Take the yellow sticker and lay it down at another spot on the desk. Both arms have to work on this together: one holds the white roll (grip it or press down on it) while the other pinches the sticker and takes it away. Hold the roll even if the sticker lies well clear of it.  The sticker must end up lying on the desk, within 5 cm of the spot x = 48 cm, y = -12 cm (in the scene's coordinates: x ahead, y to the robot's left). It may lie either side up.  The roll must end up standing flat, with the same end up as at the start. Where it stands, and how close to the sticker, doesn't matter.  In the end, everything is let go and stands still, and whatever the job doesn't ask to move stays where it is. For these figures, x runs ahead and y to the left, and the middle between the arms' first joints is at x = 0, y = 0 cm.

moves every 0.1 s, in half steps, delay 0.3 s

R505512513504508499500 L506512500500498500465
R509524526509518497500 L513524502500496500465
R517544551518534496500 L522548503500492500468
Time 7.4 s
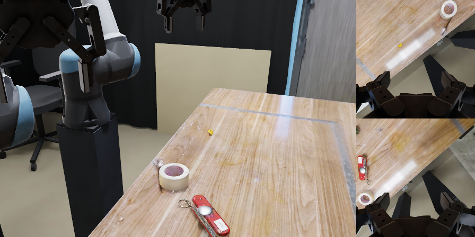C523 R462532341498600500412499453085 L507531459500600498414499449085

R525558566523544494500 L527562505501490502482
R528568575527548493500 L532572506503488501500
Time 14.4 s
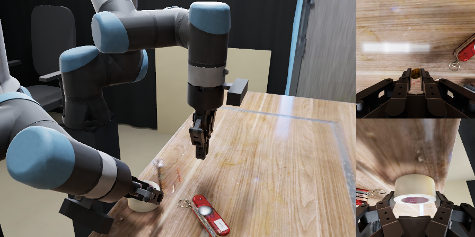C523 R486600385539567564415500552064 L515587400498600502467501406015

L474536374503482501490
L476546388500488500490
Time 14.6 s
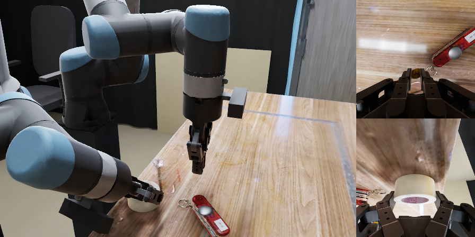C523 R486600385539567564415500552064 L512588383498600502477501403015

L484554427
L489554455
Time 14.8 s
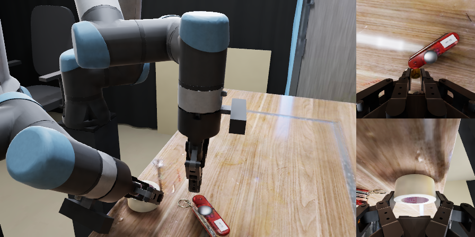C523 R486600385539567564415500552064 L510590373497600502483502402015

L495544485
L497534491
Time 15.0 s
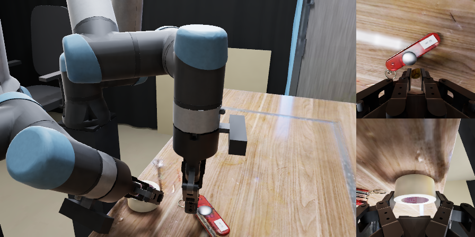C523 R486600385539567564415500552064 L508595362497600502486502401015

L497518497
L497512499
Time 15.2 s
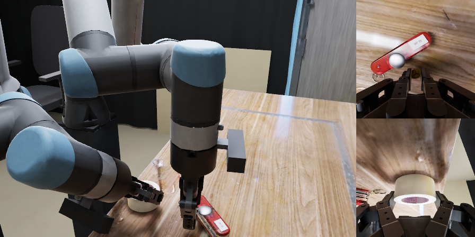C523 R486600385539567564415500552064 L508598361497600502486502401015

L496504501
L498504501
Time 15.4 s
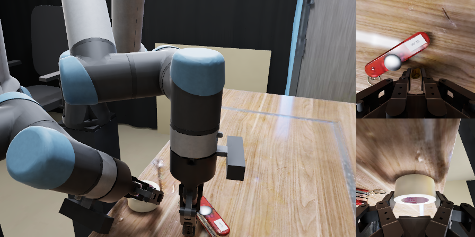C523 R486600385539567564415500552064 L508600360498600502486501401015

L498504501
hold
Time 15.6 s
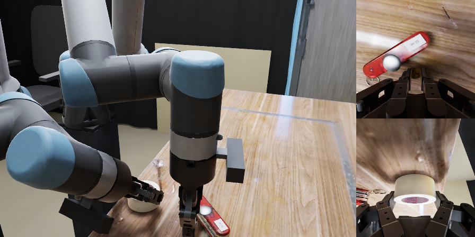C523 R486600385539567564415500552064 L507601360498600502486502401015

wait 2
R500498500500500500521 L500502500501500502515
R500498500500500500521 L500500500501500502515
R490482484500500500521 L501476502500500500515
R481468470500500500515 L503452501500500500507
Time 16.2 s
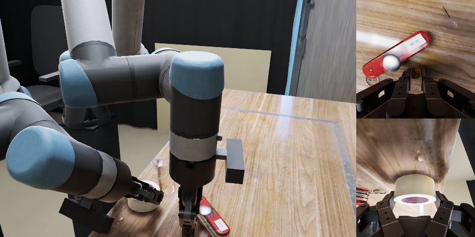C523 R486600385539567564415500552064 L507601360497600502486502401015

R470436445 L508410512
R465420434 L513384521
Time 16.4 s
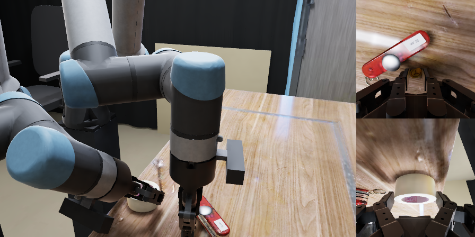C523 R485600385539566564415499552077 L507601360497600502486502401027

R470416436 L517388532
R475428451 L517410537
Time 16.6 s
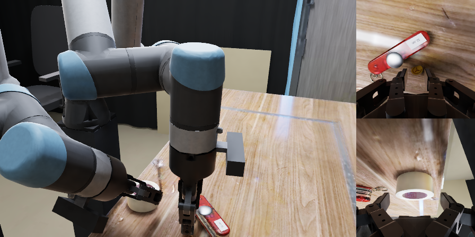C523 R483596382538566564415499552085 L507596361497600503486502401030

R489458474 L513452525
R494482487 L508476510
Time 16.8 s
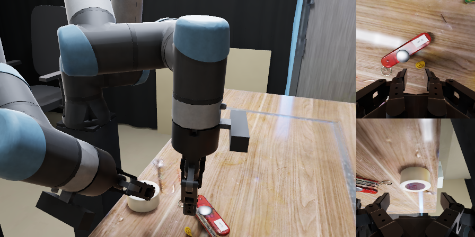C523 R480588376538566564415499552085 L508586363497600503486502401030

L504494499
L502494499
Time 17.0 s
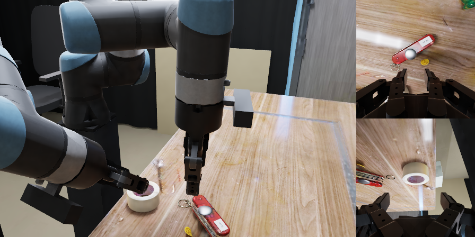C523 R478582372539566564415499552085 L510580366497600503486502401030

L502496499
L503496501
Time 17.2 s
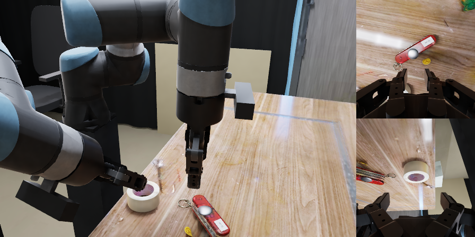C523 R478581372539566564415500552085 L510578367497600502486502401030

L502496499
hold
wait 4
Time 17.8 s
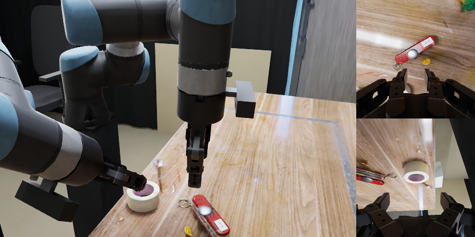C523 R478581371539566564415500552085 L510578367497600502486502401030

hold
hold
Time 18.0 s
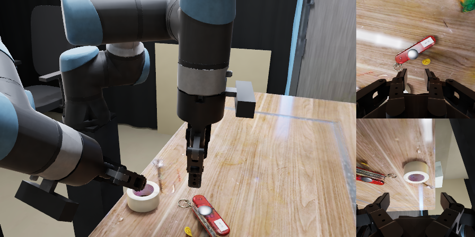C523 R478581371539566564415500552085 L510578367497600502486502401030

hold
hold
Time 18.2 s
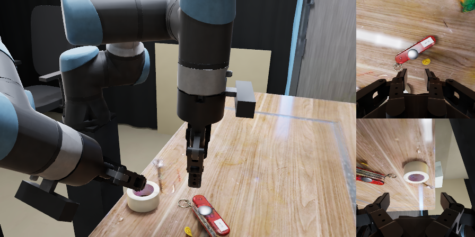C523 R478581371539566564415500552085 L510578367497600502486502401030

hold
hold
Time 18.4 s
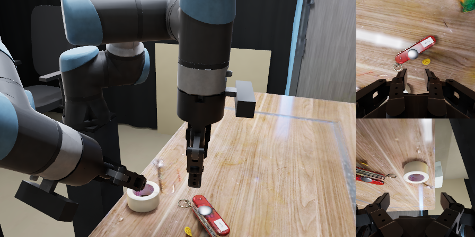C523 R478581371539566564415500552085 L510578367497600502486502401030

hold
hold
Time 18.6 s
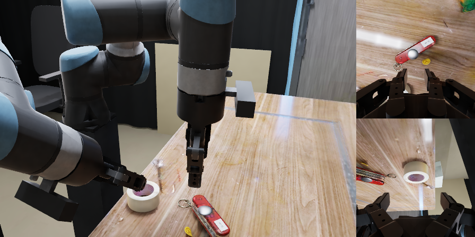C523 R478581371539566564415500552085 L510578367497600502486502401030

hold
hold
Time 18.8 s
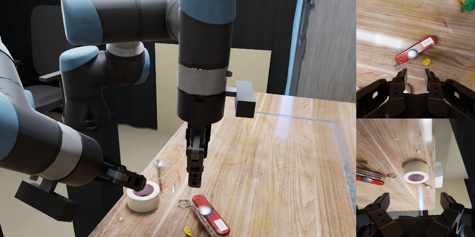C523 R478581371539566564415500552085 L510578367497600502486502401030

done
